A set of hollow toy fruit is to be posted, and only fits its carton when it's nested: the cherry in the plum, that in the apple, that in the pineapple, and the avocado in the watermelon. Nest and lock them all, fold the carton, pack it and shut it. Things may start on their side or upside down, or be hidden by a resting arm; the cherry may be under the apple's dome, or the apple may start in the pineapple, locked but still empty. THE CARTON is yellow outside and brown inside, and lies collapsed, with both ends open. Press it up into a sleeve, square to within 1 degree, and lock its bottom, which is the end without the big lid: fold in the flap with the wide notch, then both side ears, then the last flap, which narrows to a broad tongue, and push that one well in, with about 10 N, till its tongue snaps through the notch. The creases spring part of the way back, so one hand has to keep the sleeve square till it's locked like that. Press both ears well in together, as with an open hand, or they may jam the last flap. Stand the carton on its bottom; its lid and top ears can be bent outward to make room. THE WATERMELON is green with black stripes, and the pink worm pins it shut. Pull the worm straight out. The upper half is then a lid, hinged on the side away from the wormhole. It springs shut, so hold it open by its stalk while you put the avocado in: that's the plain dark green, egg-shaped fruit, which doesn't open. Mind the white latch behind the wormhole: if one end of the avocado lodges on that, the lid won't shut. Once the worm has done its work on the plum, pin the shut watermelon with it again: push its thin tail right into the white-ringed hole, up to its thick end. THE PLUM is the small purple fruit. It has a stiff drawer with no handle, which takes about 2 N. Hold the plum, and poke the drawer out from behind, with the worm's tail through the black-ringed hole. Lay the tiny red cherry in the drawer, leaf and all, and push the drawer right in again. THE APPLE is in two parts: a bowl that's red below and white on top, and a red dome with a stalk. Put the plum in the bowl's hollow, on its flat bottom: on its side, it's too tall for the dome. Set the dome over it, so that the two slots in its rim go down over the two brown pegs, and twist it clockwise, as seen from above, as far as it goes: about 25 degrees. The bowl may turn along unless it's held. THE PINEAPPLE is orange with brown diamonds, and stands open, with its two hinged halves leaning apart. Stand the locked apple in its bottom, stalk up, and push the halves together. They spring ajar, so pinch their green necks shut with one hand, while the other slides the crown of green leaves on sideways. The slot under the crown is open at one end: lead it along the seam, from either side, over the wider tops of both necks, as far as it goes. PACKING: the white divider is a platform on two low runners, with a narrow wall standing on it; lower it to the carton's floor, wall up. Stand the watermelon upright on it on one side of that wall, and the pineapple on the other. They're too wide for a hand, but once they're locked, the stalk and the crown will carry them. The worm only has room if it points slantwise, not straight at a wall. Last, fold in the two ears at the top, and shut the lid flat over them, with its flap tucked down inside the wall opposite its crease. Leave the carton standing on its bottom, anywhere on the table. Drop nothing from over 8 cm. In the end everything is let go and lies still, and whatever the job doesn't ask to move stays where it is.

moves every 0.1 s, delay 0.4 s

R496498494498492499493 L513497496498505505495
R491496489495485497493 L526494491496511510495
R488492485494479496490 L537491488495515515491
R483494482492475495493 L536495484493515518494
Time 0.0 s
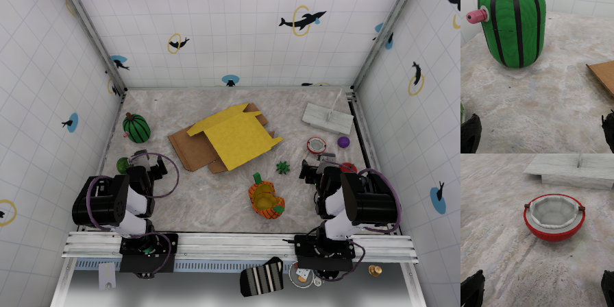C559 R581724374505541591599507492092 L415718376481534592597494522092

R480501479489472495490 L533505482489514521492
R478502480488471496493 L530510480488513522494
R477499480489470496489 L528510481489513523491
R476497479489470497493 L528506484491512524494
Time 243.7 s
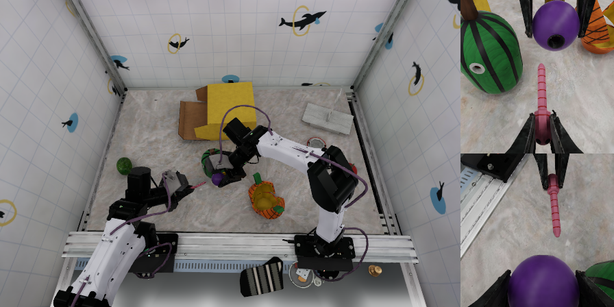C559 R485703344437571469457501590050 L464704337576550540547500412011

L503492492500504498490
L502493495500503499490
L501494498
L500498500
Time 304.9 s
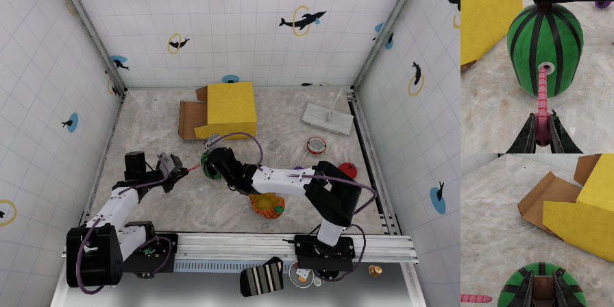C559 R478697372454545577586499552015 L458708356576547544551500414011

L497509498498496501490
L497509498498497501490
L497507498498497501490
L498503500
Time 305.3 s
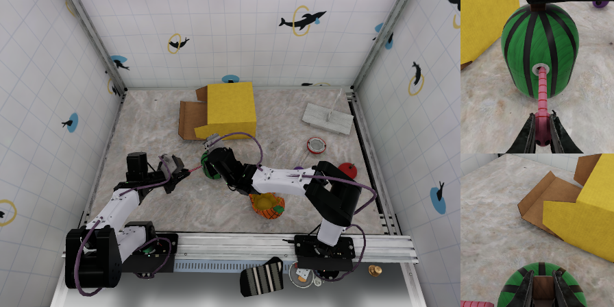C559 R478697372454545577586499552015 L459709356576548544550499414011

hold
hold
hold
hold
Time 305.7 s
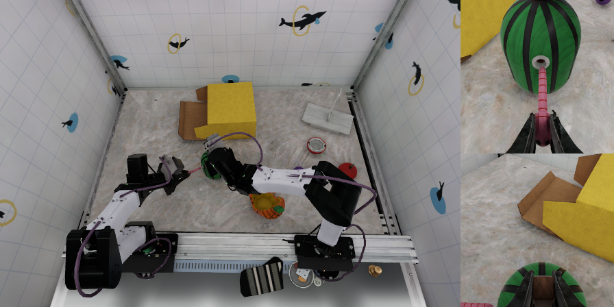C559 R478697372454545577586499552015 L458710355575549545552498415011

hold
hold
L502500502
L503499504501499500490
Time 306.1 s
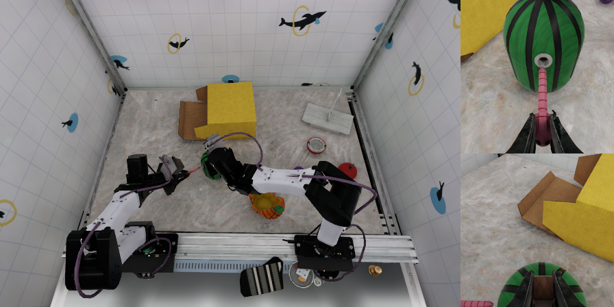C559 R478697372454545577586499552015 L458711355574549546553498415011

L504499505
L504500505
L504500505
L504501505
L504502503499500500490
L504504502
L503503502
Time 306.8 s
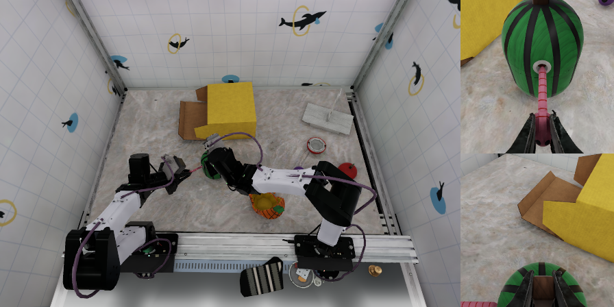C559 R478697372454545577586499552015 L459710356574549546553499415011

L502502501
L501502500
L501503500
L501503500
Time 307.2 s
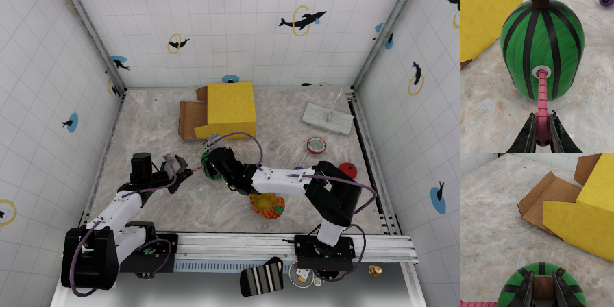C559 R478697372454545577586499552015 L461710357574549547553500415011

L501503500
L500502500
hold
hold
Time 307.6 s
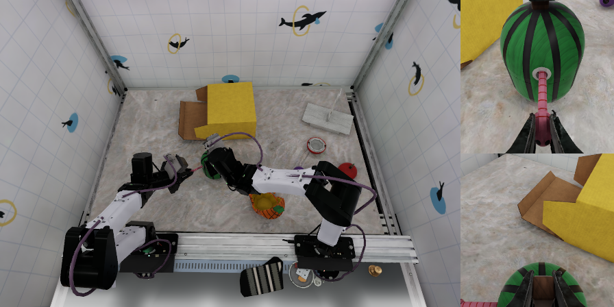C559 R478697372454545577586499552015 L461710357574549547553500415011

hold
hold
hold
hold
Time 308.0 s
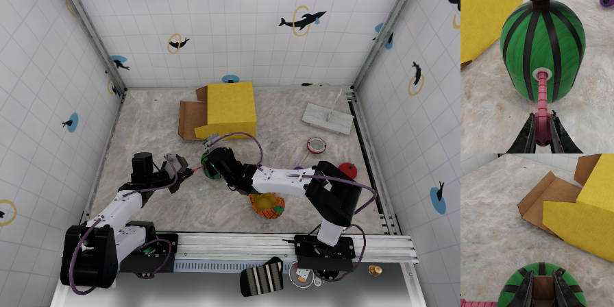C559 R478697372454545577586499552015 L461710357574549547553500415011

L502501501
L503500504499499500490
L504499506
L505499506
L505498508
L506498509500497501490
L508498510
L509498511
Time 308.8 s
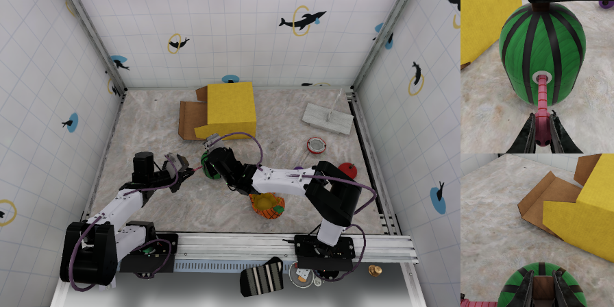C559 R478697372454545577586499552015 L462710358575548546553499415011

L510498511
L509498510
L507497509
L507498507499499501490
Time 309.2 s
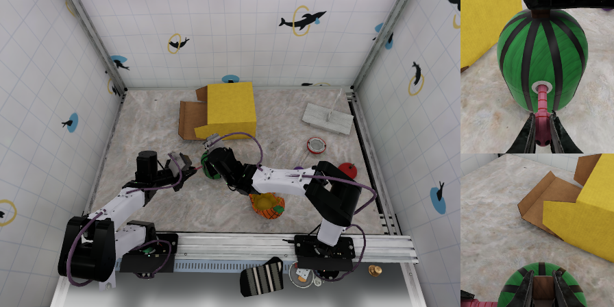C559 R478697372454545577586499552015 L465711359575548546553499415011

L508499506
L509500505499501501490
L506500503
L504500502
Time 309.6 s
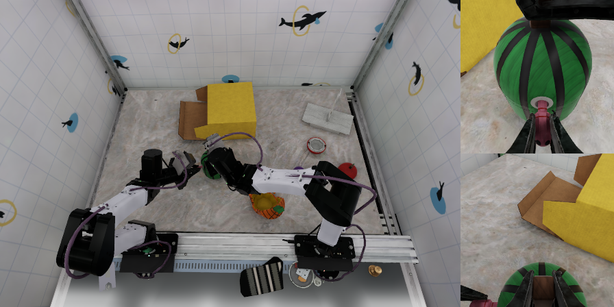C559 R478697372454545577586499552015 L468711361574548547554499416011

L504500501
L504500501
L504500501
L504500501
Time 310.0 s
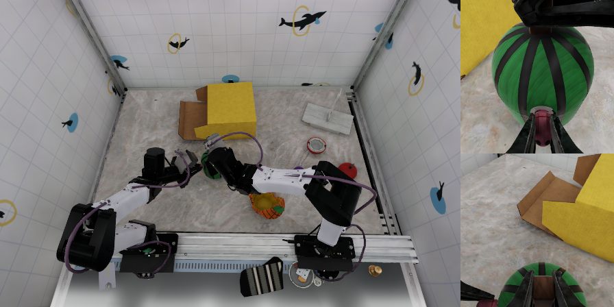C559 R479697372454545577586499552015 L469711362574548546553499415011

L504500501
L504500501
L504500501
L504500501
L504500501
L504500501
L504500501
L504500501
L504500501
L504500501
L504500501499500501514
L504500501499500501506
L503499501
L500496504
L501495503
L501494503
L501494503
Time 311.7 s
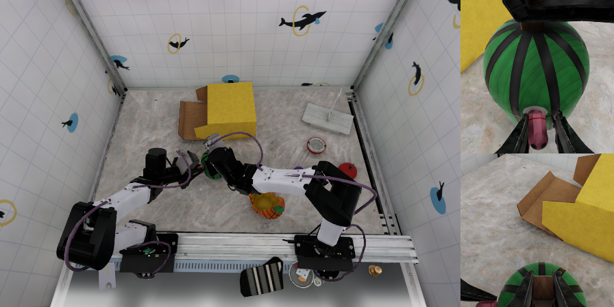C559 R479697372454545577586499552015 L470712361574549545552498415019

L501495503502500499515
L500495503502500499515
L500496502502500499509
L500496502
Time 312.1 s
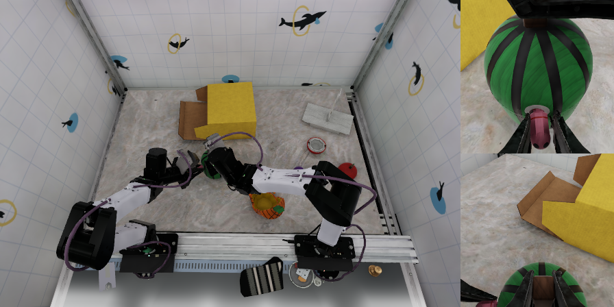C559 R479697372454545577586499552015 L470712361574550545553498415017

L500496502
L500496502
L501502495498502500500
L502507487495505501500
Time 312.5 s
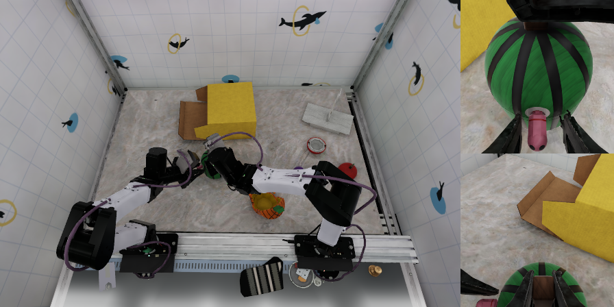C559 R479697372454545577586499552015 L470712361574550545553498415031

L495502482495505501500
L488496478496505500500
L482489477498505500500
L480488476498505499500
R502504499499500498490 L480486481499503500500
R504508498498500496490 L479484487501501499500
R504499498498500496490 L487490490
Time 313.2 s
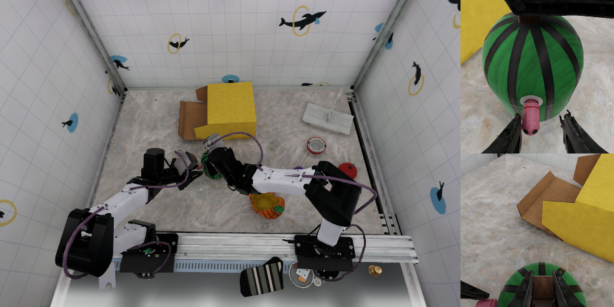C559 R479697372454545577586499552015 L468710359574551544553497415031

R503490498498500497490 L495498490498503499500
R500480497498498497490 L502505488497504499500
R496471495499496498490 L503505490497504499500
R506462501501497500490 L503504492498503499500
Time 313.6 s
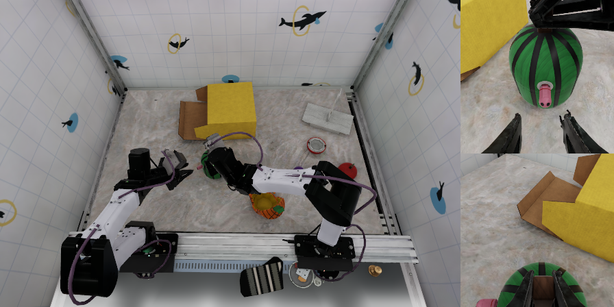C559 R479697372454545577586499552015 L460703358573549549555501417031

R517452509503499504490 L502504492498503499500
R529454515504497505490 L502504493498503500500
R538456522505496506490 L501503495
R541458523507494508490 L500503497
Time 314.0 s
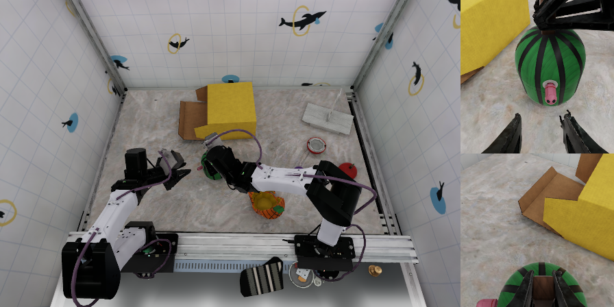C559 R478696371455549575585497553015 L459702357573549548555500416031

R526461515508494508490
R521461513509491508490
R521459515510489509490
R527457517510488510490
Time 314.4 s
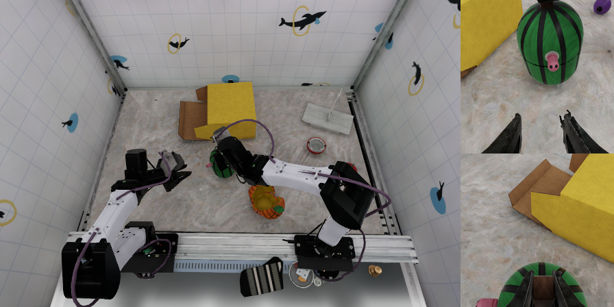C559 R486695374454554571583497555015 L459703355574549546553499415031

R521456516511491509490
R520456516512491509490
R520457516512489509490
R526458516511487509490
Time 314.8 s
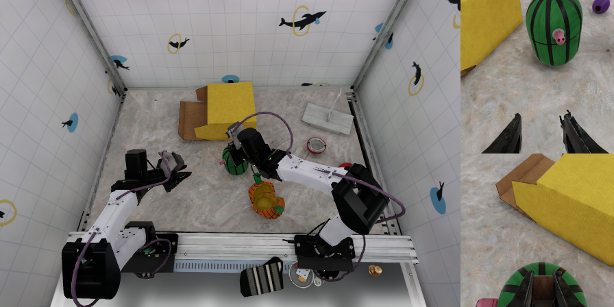C559 R500696379450557566580500560015 L459703355575549545552499415031

R520457515512490508490
R520458514513489507490
R520459512513487507490
R525459514512485507490
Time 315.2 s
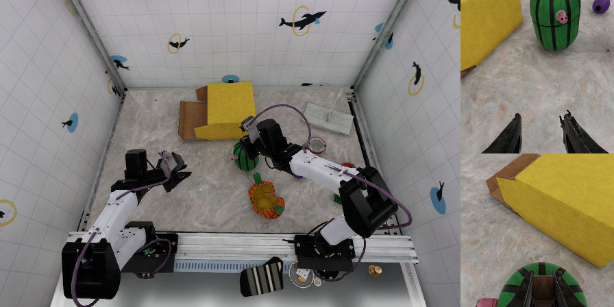C559 R510696384446557562576503565015 L459703355575549545552499415032

R520460513513488506490
R519460514513487506490
R518459516513486506490
R523459520513484506490
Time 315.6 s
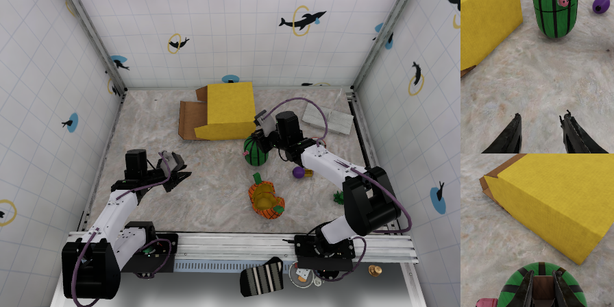C559 R521695389441555558572505569015 L459703355575549545552499415032

R518462519513488504490
R519466517512487504490
R520468516511485504490
R525469518510483504490
